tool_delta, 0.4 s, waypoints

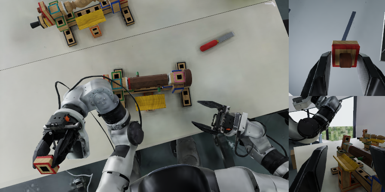R 146 650 64, -92 -26 29, 30 2 95, 52. L -171 439 -46, -13 -66 -74, 97 -24 5, 31. Camera 834, 0 99 17, 100 0 0

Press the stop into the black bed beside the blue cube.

R512498524508515536499 L472571465456472480469
